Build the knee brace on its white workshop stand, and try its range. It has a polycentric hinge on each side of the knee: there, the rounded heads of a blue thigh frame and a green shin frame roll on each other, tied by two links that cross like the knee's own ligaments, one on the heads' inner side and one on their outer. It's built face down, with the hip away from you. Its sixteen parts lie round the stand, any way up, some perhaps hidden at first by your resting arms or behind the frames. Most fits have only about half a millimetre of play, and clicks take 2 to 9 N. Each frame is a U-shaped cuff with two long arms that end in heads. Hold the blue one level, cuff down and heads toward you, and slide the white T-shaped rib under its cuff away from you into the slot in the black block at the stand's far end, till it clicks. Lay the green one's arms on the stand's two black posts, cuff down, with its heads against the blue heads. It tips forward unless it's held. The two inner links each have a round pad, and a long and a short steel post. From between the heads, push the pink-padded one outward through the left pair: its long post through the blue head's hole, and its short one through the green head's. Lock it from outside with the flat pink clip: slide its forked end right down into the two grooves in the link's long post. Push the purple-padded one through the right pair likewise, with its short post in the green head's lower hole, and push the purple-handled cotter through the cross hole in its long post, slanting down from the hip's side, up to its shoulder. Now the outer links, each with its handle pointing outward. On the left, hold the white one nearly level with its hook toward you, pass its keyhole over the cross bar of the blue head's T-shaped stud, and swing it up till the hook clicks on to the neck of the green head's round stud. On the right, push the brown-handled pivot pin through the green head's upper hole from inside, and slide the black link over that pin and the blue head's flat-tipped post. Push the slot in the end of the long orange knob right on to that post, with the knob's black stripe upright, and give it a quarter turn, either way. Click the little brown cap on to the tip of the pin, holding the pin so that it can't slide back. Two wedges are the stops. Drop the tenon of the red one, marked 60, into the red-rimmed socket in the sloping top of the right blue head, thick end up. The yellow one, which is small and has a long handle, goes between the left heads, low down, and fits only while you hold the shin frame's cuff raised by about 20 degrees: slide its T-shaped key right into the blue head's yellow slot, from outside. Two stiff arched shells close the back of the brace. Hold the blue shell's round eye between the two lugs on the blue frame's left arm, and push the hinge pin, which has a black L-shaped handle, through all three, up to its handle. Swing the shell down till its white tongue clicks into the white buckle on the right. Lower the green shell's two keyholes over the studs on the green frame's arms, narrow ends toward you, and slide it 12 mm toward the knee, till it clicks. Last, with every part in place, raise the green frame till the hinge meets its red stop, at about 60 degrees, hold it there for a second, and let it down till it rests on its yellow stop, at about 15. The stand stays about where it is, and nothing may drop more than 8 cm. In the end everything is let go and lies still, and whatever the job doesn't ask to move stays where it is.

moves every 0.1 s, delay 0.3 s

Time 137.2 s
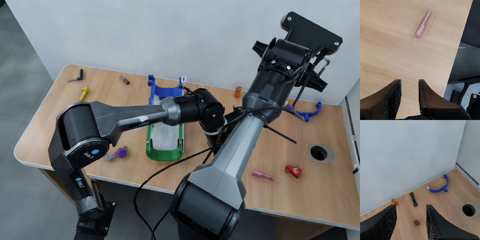C556 R564616361541567562577511437037 L533673334534594496511492401022

R504518480495499495500 L518505499500510495500
R504506490498499496500 L522507500500512493500
R504497497501500496500 L527510501501516491500
R503495499502500497500 L533514502502520489500
R503495499503500497500 L532515502503520489500
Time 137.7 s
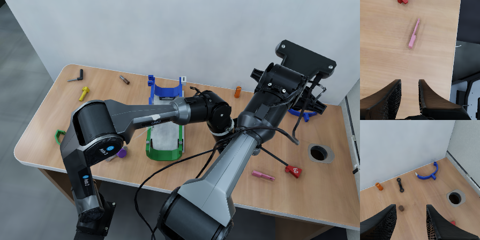C556 R565626352543572555579501438037 L539677333537592491494492400022

R502495500503500498500 L524510502502514491500
R502496500 L519509500501508493500
R501498501 L516509499500504495500
L515509498500502496500
L513508498500501497500
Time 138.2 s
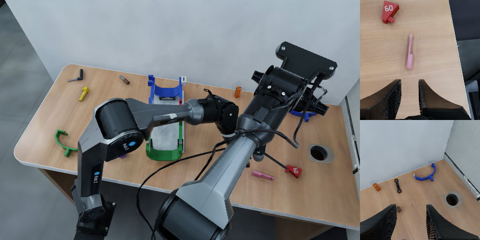C556 R566625352545570556579499438037 L549684334543588483468497405022

L511506498500501497500
L511504496500501497500
L510504495500502497500
L510504495499502497500
L510504495
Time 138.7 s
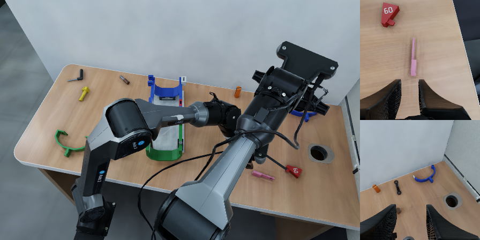C556 R566625352545569556579499438037 L553688335545588483466499406022

L509502495
L507499496
L505497496
L505496496
L505497496
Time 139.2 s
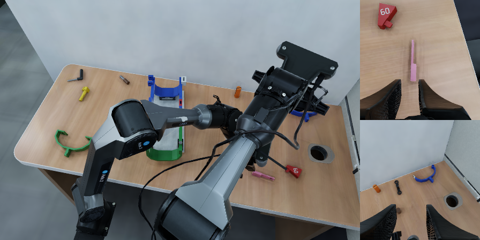C556 R566625352545569556579499438037 L555691334545587482464499407022

L505497496
L503497497
L502498498
hold
hold
hold
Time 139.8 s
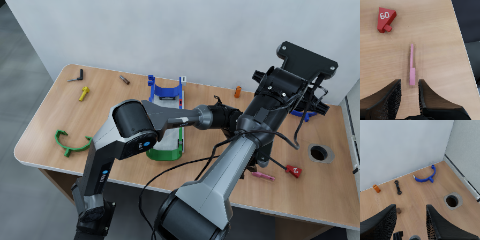C556 R566625352545569556579499438037 L556691333547586481464499407022

hold
L502506500
L503513499501501500500
L505517498
L505517497
L504515496
L502510497
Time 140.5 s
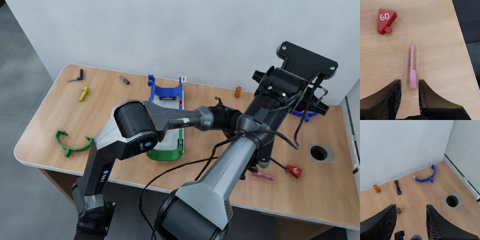C556 R566625352545569556579499438037 L557692333547586481464500407022

L502509498
L503508499
L503509499
L504510498
L503508498
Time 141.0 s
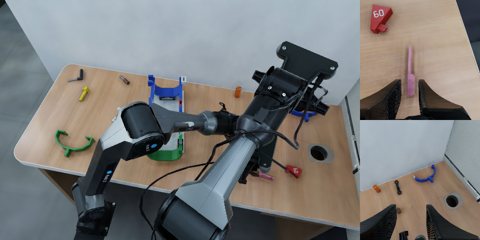C556 R566625352545569556579499438037 L559696332547586481463500407022

L502506499
L501503500
hold
hold
hold
